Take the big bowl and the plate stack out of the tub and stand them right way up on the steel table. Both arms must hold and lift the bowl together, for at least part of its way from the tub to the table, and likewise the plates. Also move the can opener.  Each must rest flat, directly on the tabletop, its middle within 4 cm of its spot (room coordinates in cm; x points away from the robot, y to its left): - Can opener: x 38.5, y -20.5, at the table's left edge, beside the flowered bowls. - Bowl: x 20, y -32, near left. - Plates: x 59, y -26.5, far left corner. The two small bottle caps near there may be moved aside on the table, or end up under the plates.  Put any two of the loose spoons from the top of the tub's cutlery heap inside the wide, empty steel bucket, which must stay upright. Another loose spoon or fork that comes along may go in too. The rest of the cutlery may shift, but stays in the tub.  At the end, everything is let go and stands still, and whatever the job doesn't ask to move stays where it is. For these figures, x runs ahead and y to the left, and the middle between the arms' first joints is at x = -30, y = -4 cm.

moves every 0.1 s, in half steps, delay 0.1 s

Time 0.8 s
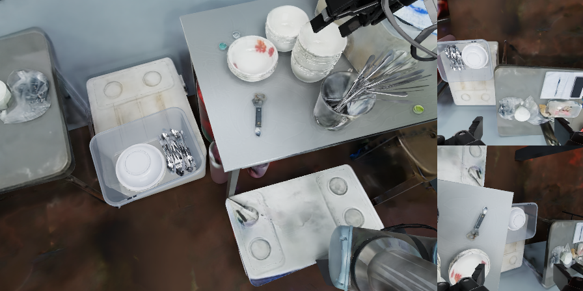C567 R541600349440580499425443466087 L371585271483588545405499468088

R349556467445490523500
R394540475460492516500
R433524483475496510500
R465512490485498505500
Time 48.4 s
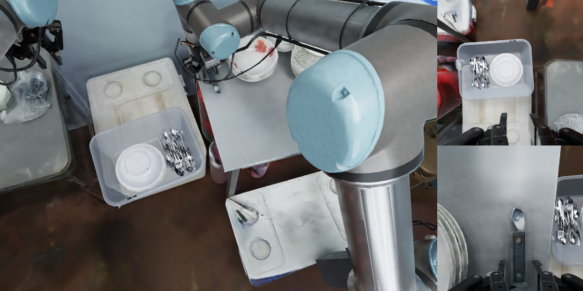C567 R495686395513599505407514466037 L404633363500600500405500469030

R498506500
hold
hold
hold
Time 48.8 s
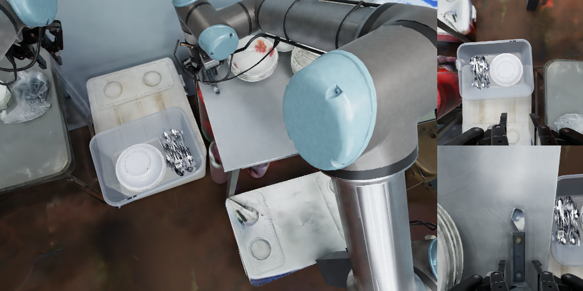C567 R495687395513599504407513465037 L404633363500600500405500469030

R502496498
R502496498
R502496500
R502496500
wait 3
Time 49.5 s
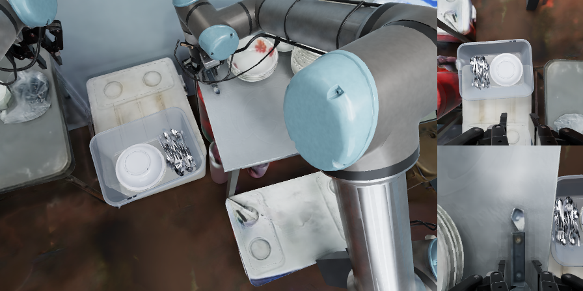C567 R495687395513599504407513465037 L404633363500600500405500469030

R500498502502500500515
R500498502500500500515
R496478500500500500515
R492458499500500500515
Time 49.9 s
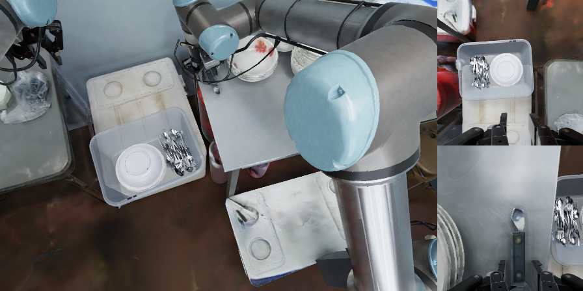C567 R495686395513599504407513465037 L404633363500600500405500469030

R479430488500502502515
R464408480499502506500
R451394469497502510500
R443386464497504512500
